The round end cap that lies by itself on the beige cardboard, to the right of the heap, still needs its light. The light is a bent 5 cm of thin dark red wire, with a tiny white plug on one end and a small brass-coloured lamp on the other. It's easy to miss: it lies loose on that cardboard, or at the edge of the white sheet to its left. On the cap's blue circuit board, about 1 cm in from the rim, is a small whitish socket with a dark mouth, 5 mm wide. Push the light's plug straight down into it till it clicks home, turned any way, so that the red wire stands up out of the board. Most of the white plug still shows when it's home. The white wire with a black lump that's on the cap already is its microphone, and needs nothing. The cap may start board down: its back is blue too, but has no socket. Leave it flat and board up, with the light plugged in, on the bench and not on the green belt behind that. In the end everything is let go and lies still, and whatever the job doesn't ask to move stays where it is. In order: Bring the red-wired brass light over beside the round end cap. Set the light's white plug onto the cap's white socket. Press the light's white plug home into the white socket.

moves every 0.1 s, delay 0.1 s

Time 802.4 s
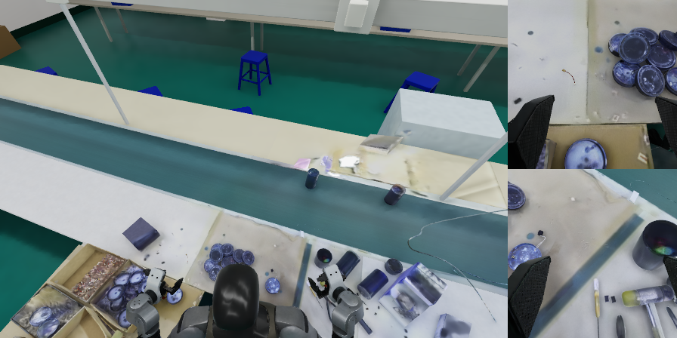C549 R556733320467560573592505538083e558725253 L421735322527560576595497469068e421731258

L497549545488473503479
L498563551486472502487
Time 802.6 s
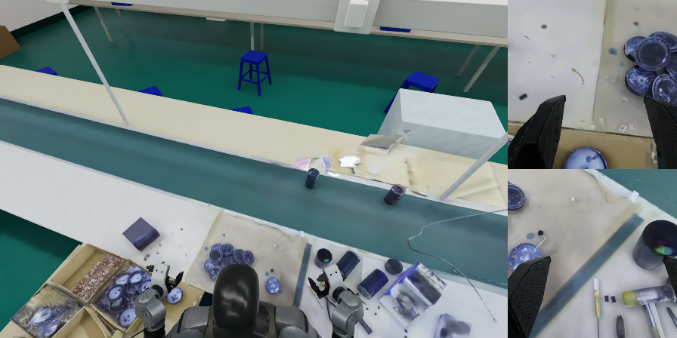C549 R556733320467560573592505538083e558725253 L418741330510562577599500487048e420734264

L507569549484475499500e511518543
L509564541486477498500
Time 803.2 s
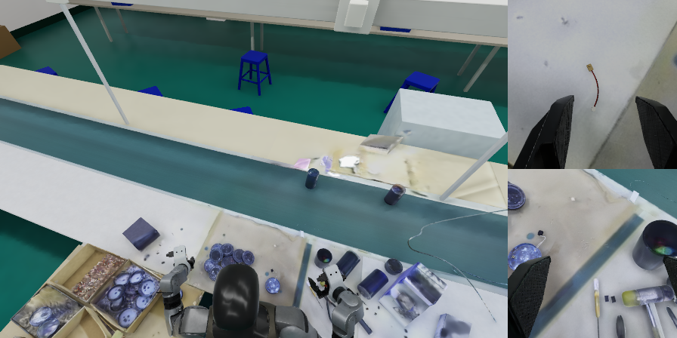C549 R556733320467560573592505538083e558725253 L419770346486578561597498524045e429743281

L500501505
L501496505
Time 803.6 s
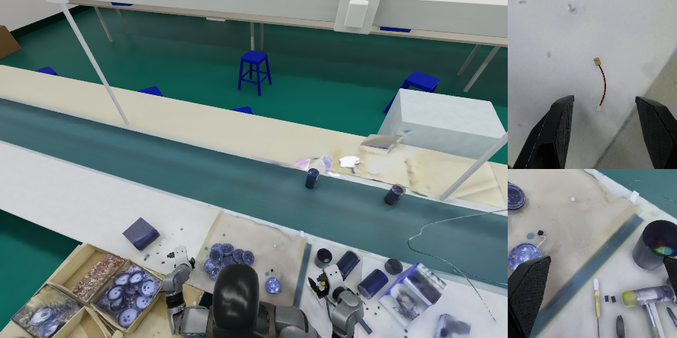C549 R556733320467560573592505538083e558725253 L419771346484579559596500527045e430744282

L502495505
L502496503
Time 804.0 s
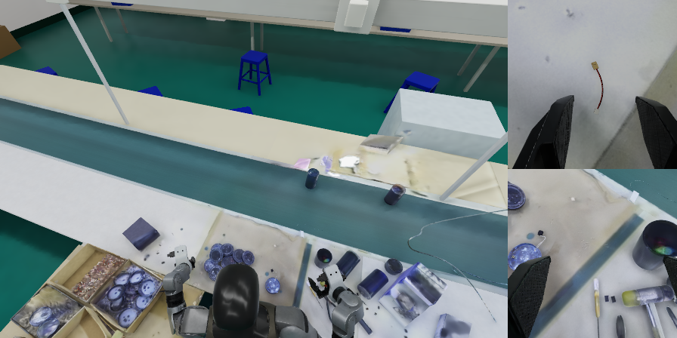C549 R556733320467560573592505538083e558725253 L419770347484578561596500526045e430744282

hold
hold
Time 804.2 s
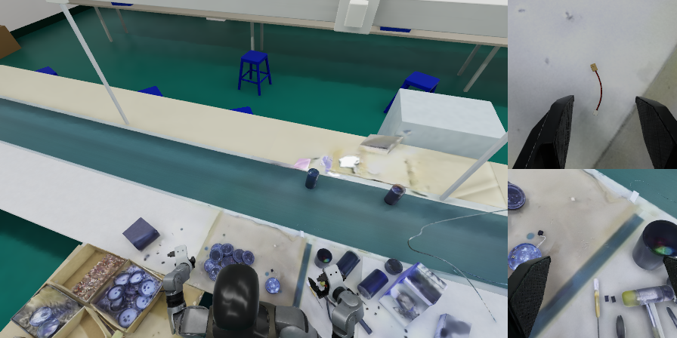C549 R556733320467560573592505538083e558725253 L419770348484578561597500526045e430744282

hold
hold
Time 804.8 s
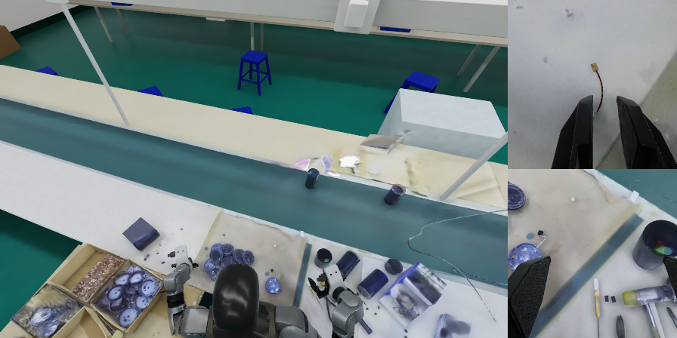C549 R556733320467560573592505538083e558725253 L419773348483578561596500527013e430744281

L498508500
L498507499e493496494
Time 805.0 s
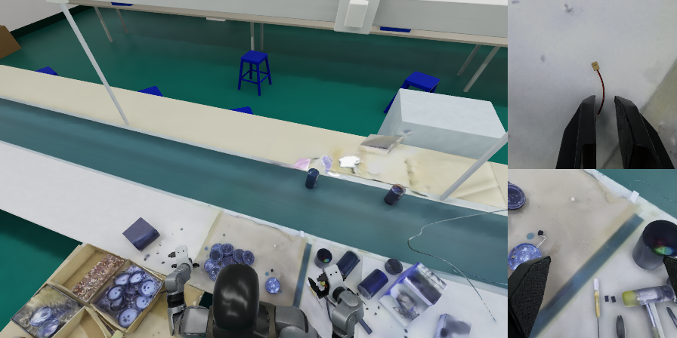C549 R556733320467560573592505538083e558725253 L419774348483578561596499527013e430743281

L498507499e493496494
L500508500
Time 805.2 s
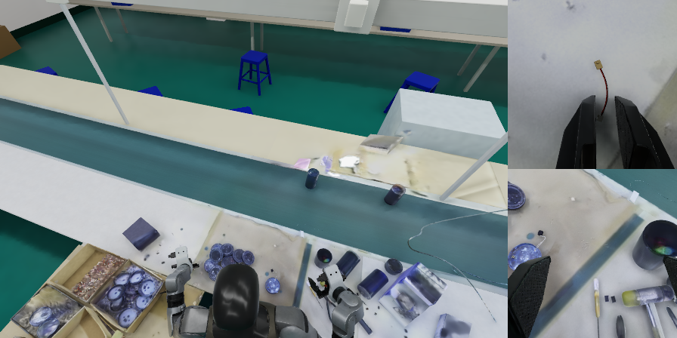C549 R556733320467560573592505538083e558725253 L418775348482577561596501527013e429743280

L502507499
L501507496
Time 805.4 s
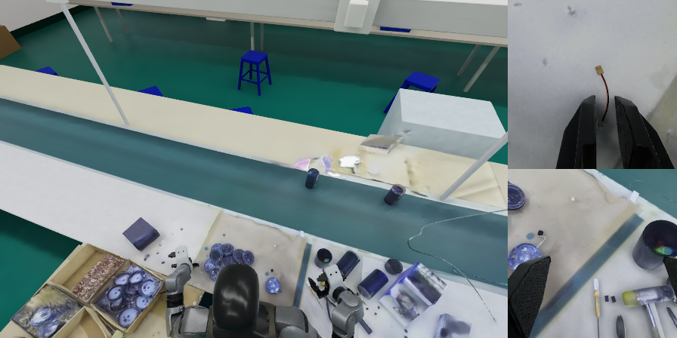C549 R556733320467560573592505538083e558725253 L418775350482576563596500528013e428743280

L500507494497501499500
L500507494497501499500
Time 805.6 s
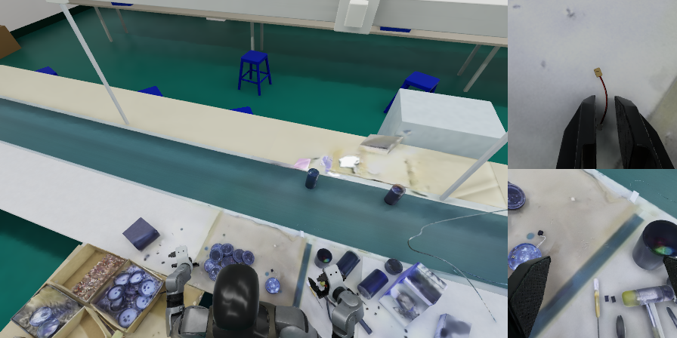C549 R556733320467560573592505538083e558725253 L418775350482576563596500528013e428743279

L501507494497501499500
L500507494497500499500
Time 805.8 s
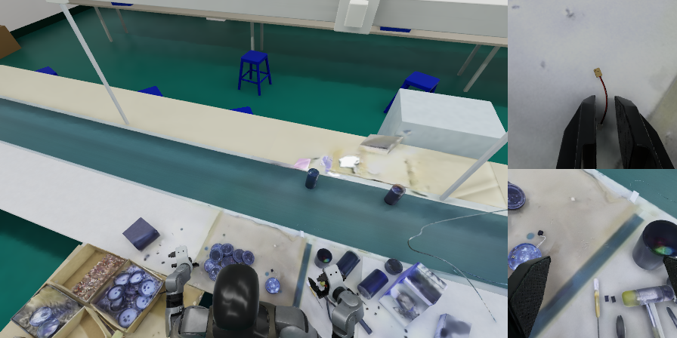C549 R556733320467560573592505538083e558725253 L418775350483576563596500527013e428742279

L500506495
L500506495
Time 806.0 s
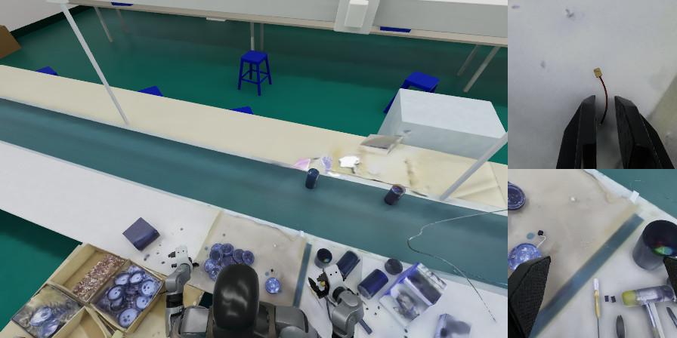C549 R556733320467560573592505538083e558725253 L418775350483576563596500527013e428742279

L500506495
L500506495
L500506495
L500506495
L500506495
L500506495
L500506495
L500506495
L500504495
L500502495
L500503495497500500487
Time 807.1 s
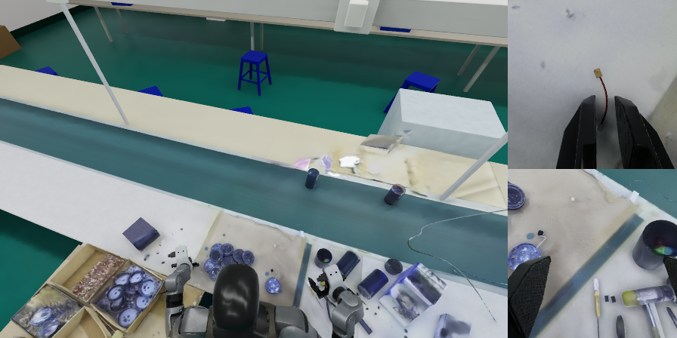C549 R556733320467560573592505538083e558725253 L418775350483576563596499527013e428742279

L501503495498500499487
L500503496
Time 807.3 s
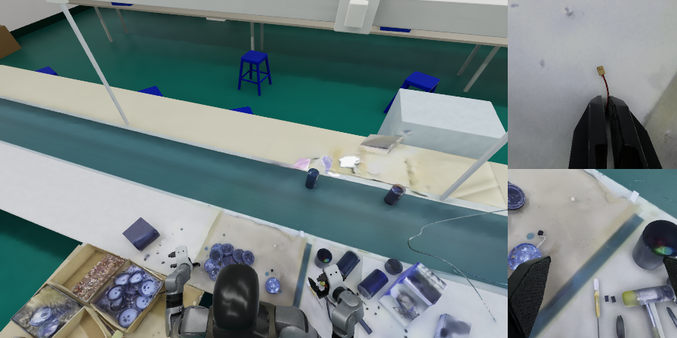C549 R556733320467560573592505538083e558725253 L418775349483576563596499527002e428742279

L500503496
L500503496
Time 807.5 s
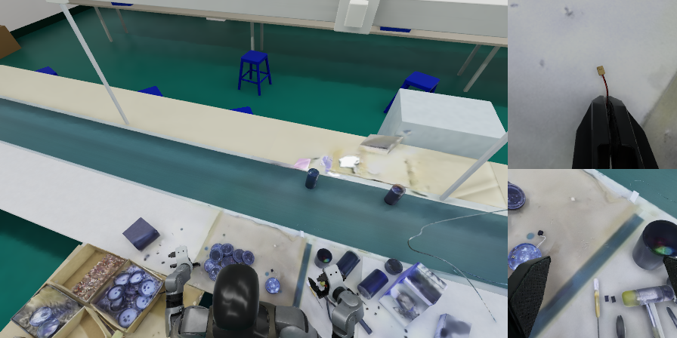C549 R556733320467560573592505538083e558725253 L418775349483576563596499527001e428742279

L500503496
L500498497
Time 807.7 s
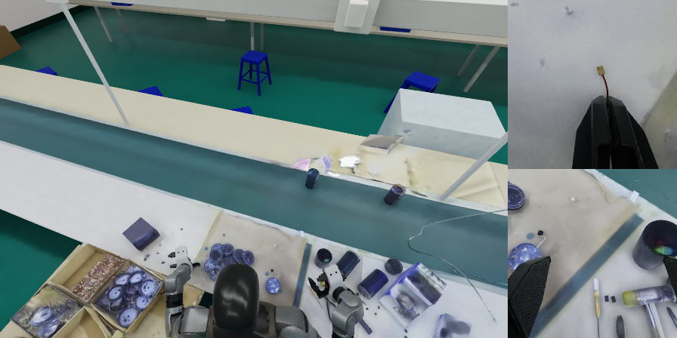C549 R556733320467560573592505538083e558725253 L418775349483576563596499527001e428742279

L500493498
L500488499
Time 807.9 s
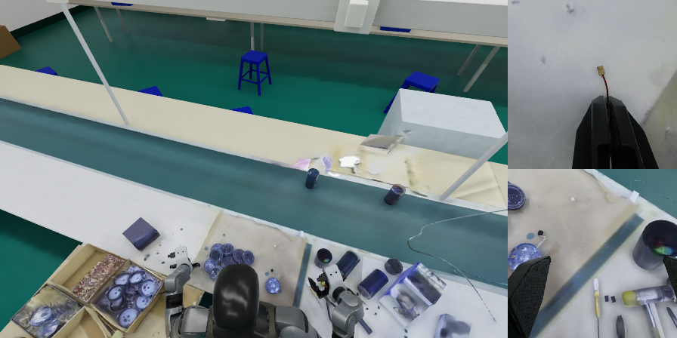C549 R556733320467560573592505538083e558725253 L418775348483578561596499527001e428742279

L501482502
L501477504
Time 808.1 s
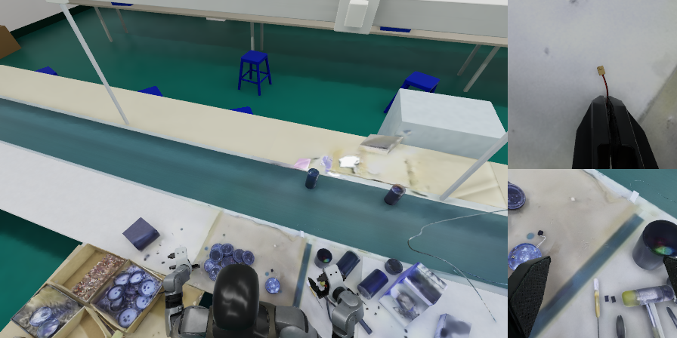C549 R556733320467560573592505538083e558725253 L418774346484580558596500527001e428742280

L500477508504500500500e493494506
L500483508504500501500e492494502
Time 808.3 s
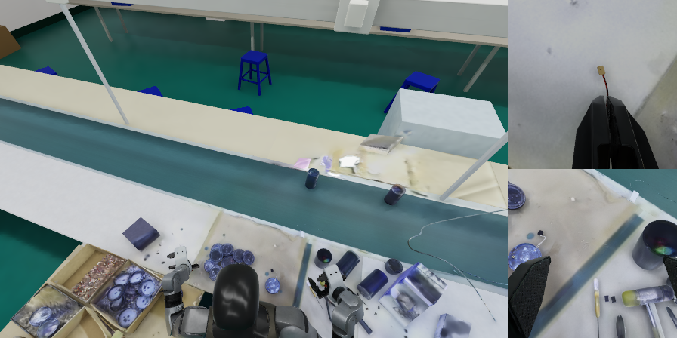C549 R556733320467560573592505538083e558725253 L418771346483580558596501527001e428742281

L501489508504500500500
L502492508505500499500
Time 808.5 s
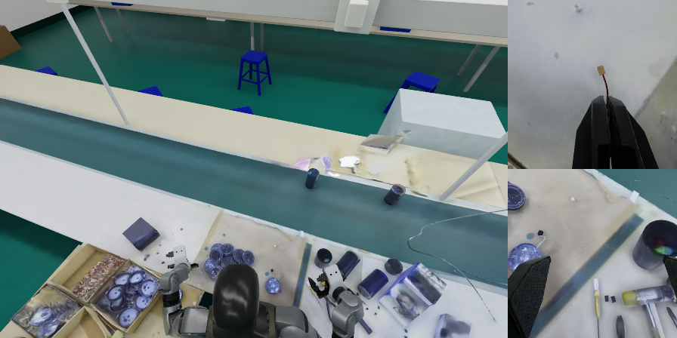C549 R556733320467560573592505538083e558725253 L418771346483580558596501527001e427741281

L500492508505500500500
L499491508505500500500
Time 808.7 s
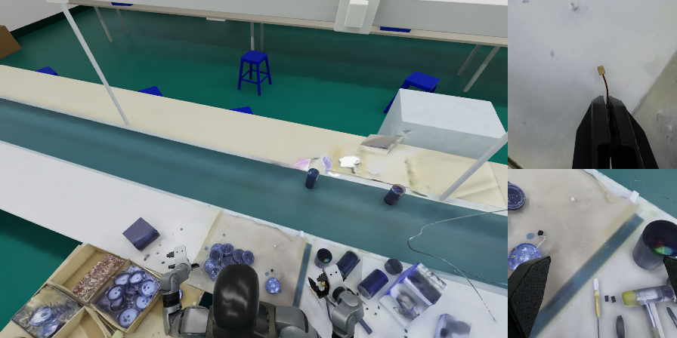C549 R556733320467560573592505538083e558725253 L418770346483579558596501527001e426741281

L500493506503500500500
L499495504
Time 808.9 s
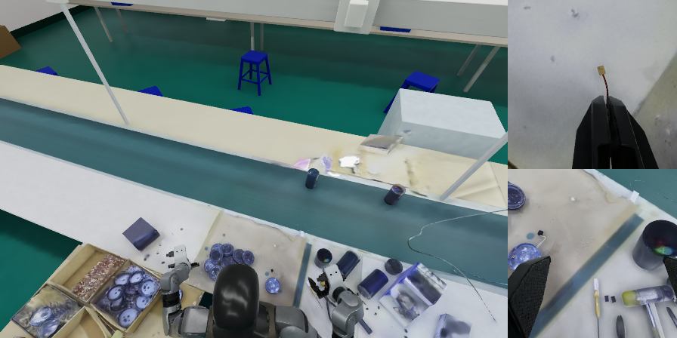C549 R556733320467560573592505538083e558725253 L418770347483579560596500527001e426741281

L500496503
L499498501
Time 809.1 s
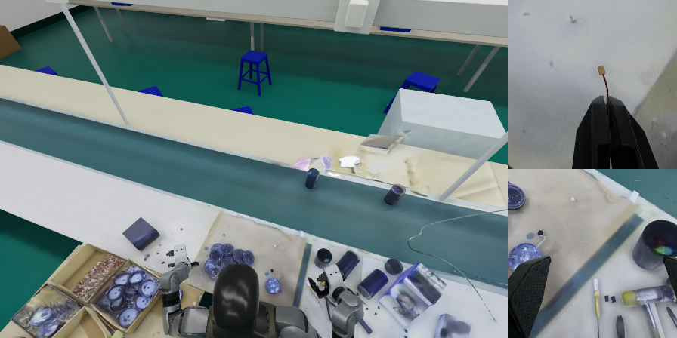C549 R556733320467560573592505538083e558725253 L418769348483578560596500527001e426741281

hold
hold
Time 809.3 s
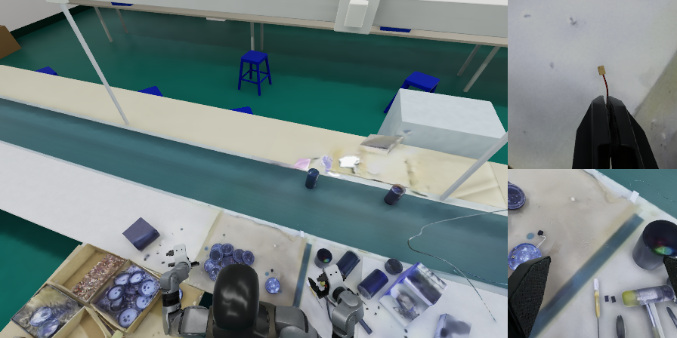C549 R556733320467560573592505538083e558725253 L418769348484578561596500527001e426741281

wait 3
L504493499500508500500
L506485498500515500500
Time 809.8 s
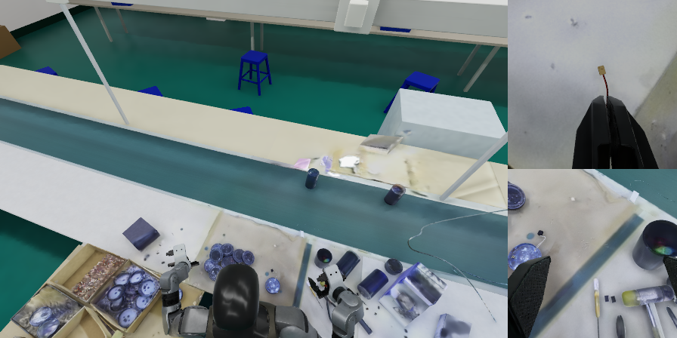C549 R556733320467560573592505538083e558725253 L418768348485578561597500525001e425740281

L523477492500527500500
L540475486500535499500e472471489
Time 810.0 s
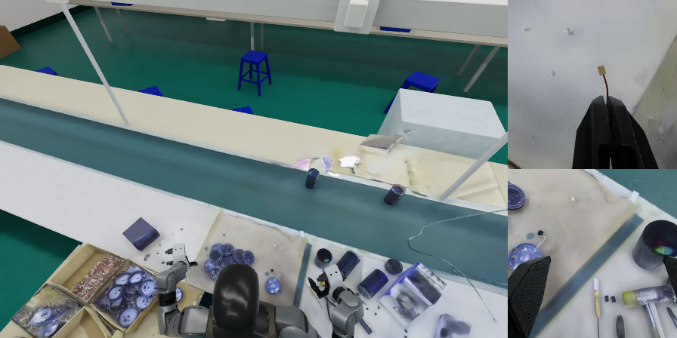C549 R556733320467560573592505538083e558725253 L420764348492577563599501512001e421736280

L559477479500538499500e478475490
L571481476500538498500
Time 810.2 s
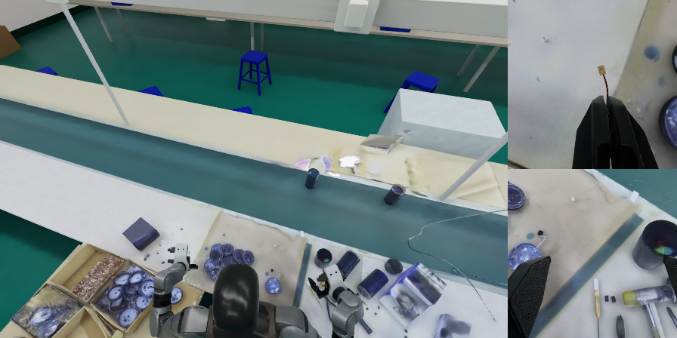C549 R556733320467560573592505538083e558725253 L427759344505578563599503489001e417732279

L580488474499535496500
L576492471498532499500
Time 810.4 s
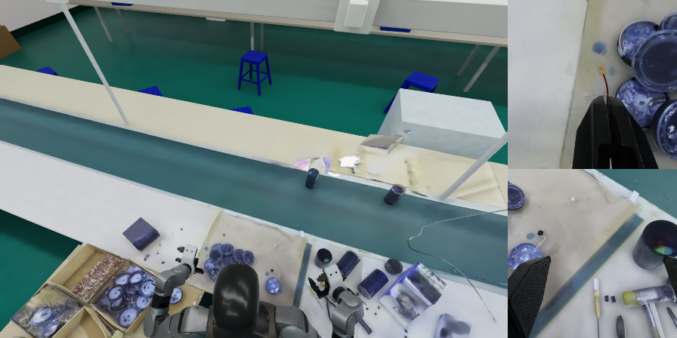C549 R556733320467560573592505538083e558725253 L442756341521577561594500467001e416730280

L576497469498529500500e497490520
L577501467497529499500e498488526
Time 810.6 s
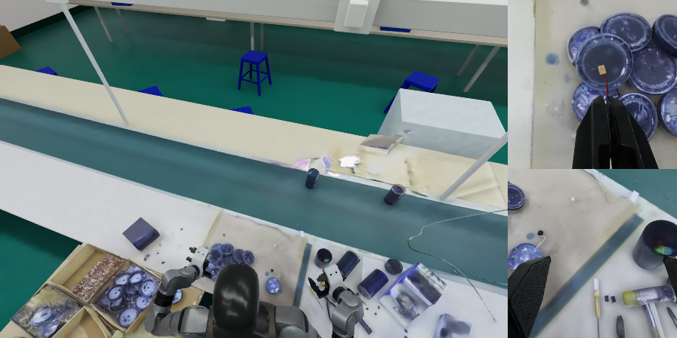C549 R556733320467560573592505538083e558725253 L455754337531576557587502450001e415729284

L576505467497527499500
L578507466496526498500
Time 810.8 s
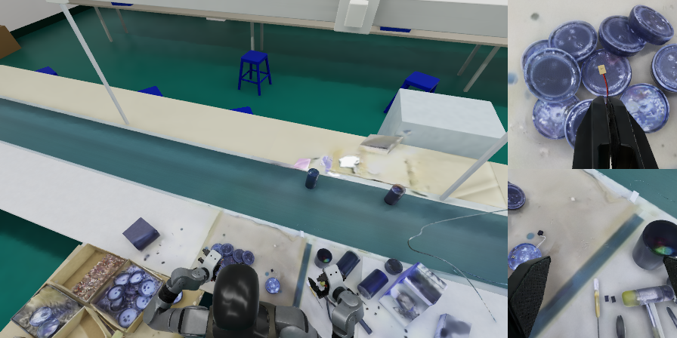C549 R556733320467560573592505538083e558725253 L468753333540575552577503436001e416728290

L575511464495526499500
L573514464495526501500e541510546
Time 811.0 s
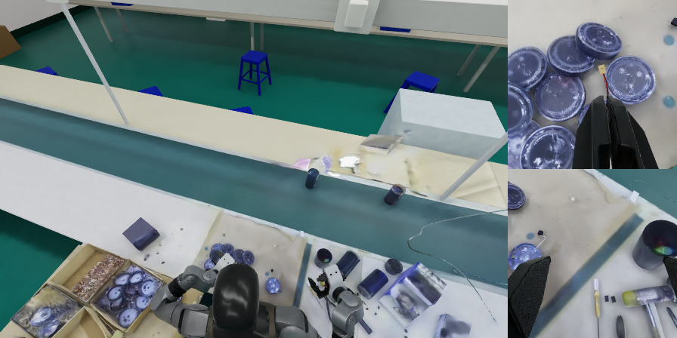C549 R556733320467560573592505538083e558725253 L482753328549575545566502424001e421729298

L570518465495527502500e550510540
L569520467496527503500
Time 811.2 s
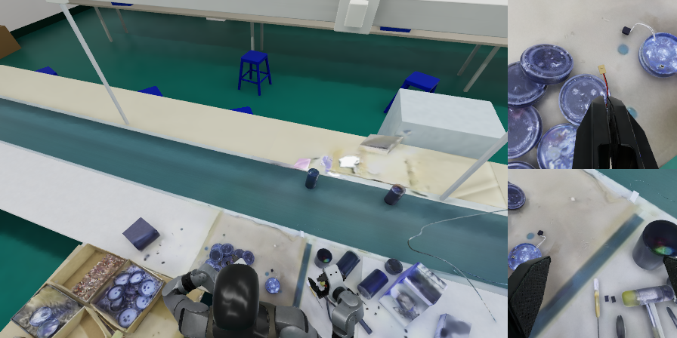C549 R556733320467560573592505538083e558725253 L495754322557575534551500414001e430731306

L567523471498528503500
L566525474500529503500
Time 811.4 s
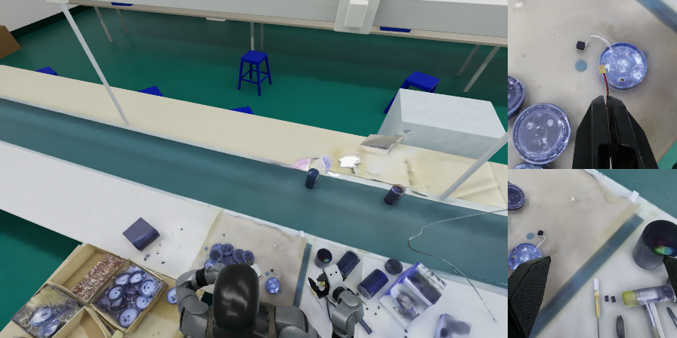C549 R556733320467560573592505538083e558725253 L508757316562576522535498407001e440732311

L561530478502532503500
L558533481503535503500
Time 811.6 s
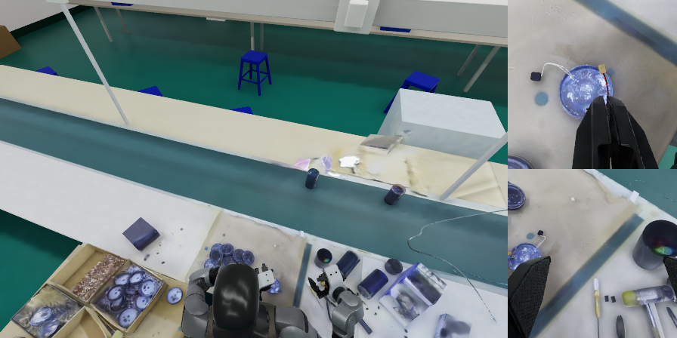C549 R556733320467560573592505538083e558725253 L520761311564576508516497401001e450732314

L542533489503532502500
L530530492502529500500
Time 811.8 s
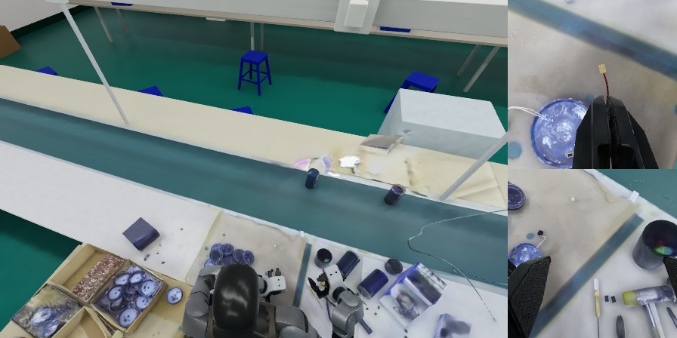C549 R556733320467560573592505538083e558725253 L528766308563577495495498400001e456730316

L515523496501521499500
L510515497502516499500
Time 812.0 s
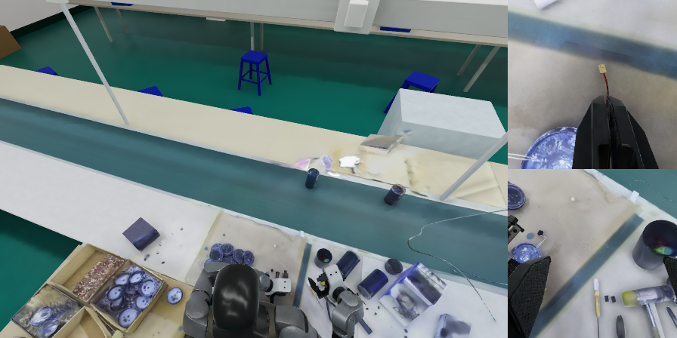C549 R556733320467560573592505538083e558725253 L530772308561578487482498402001e459727318

L506508499501508499500
L506504500502504498500
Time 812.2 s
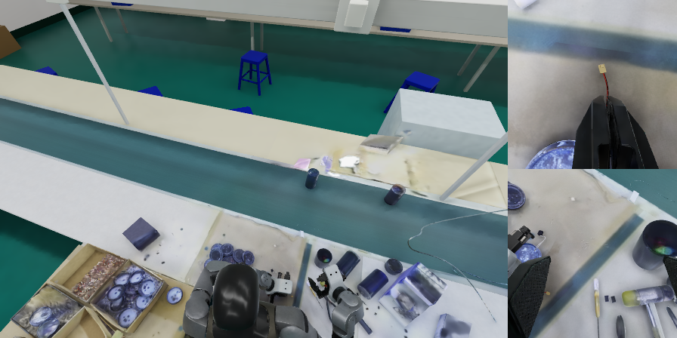C549 R556733320467560573592505538083e558725253 L530774308560578483476498403001e460726318

L505501500
L505500500
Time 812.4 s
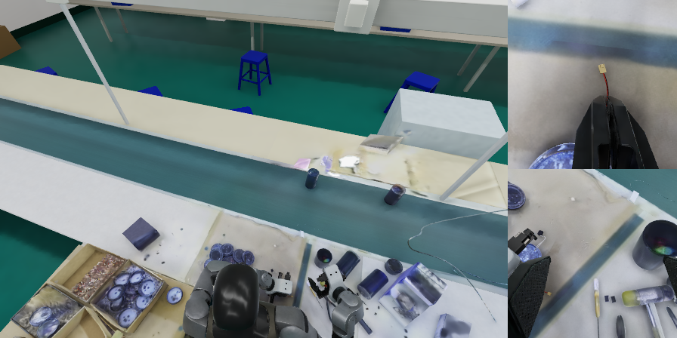C549 R556733320467560573592505538083e558725253 L530775308560578483475498403001e460726318

L505499500
L504499500
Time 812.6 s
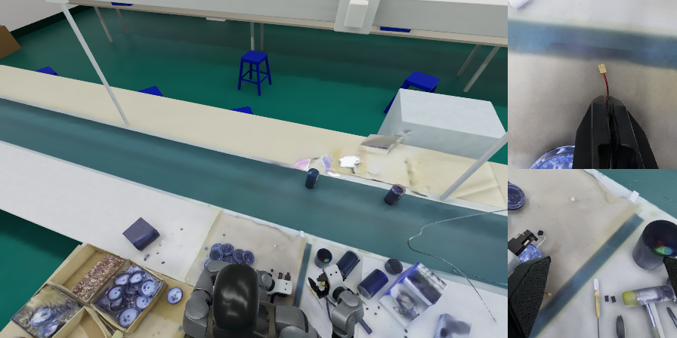C549 R556733320467560573592505538083e558725253 L531775308561578483475499403001e460727318

L504499500
L504499500
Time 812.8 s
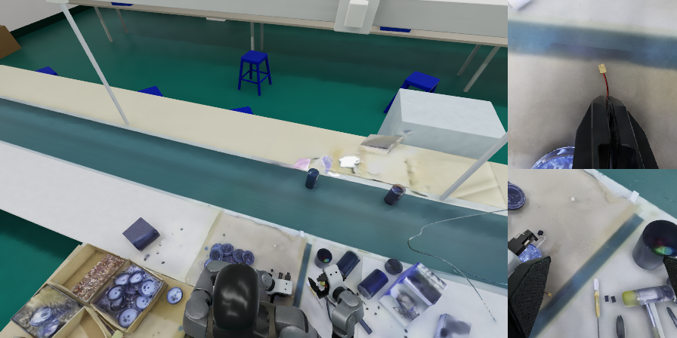C549 R556733320467560573592505538083e558725253 L531775308561578483475499403001e460727318

L504499500
L503499500
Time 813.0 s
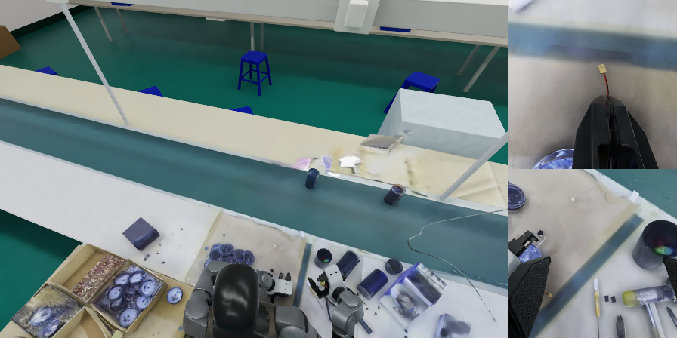C549 R556733320467560573592505538083e558725253 L531775307561577483475499403001e460727318

L502499501
hold
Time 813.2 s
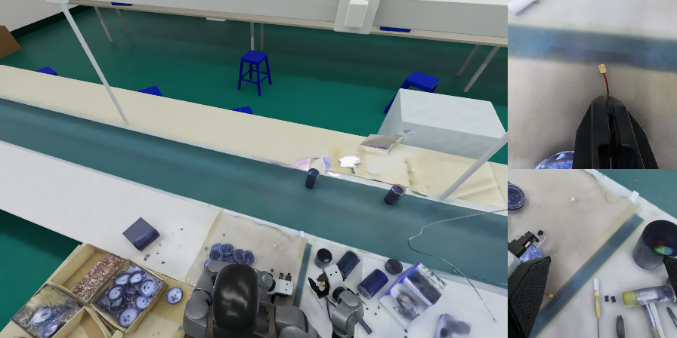C549 R556733320467560573592505538083e558725253 L531775307561577483474499403001e461727318

hold
L500499501500500500516
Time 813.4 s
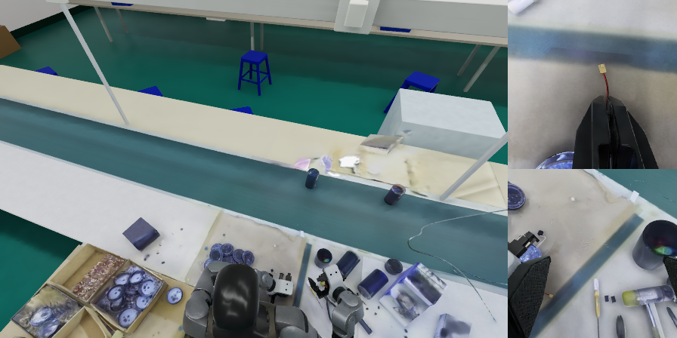C549 R556733320467560573592505538083e558725253 L531775307561577483474499403001e461727318

L500499501500500500516
L500499500500500500511
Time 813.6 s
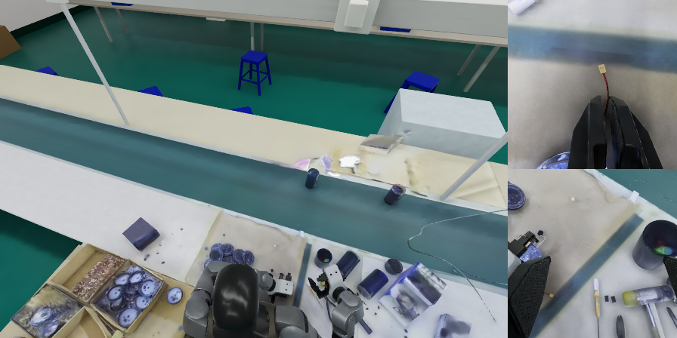C549 R556733320467560573592505538083e558725253 L531775308561577483474500403009e461727318

hold
hold
